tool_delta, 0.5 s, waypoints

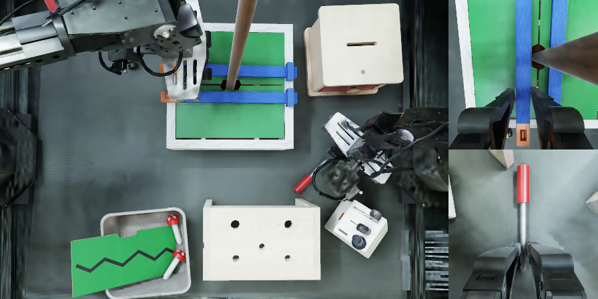R 244 687 3, -25 94 -23, -70 -2 71, 7. L -20 573 162, 16 99 0, 0 0 -100, 20. Camera 701, 3 100 3, 100 -3 0

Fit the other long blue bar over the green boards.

R500500500500500500493 L496499506500498500480
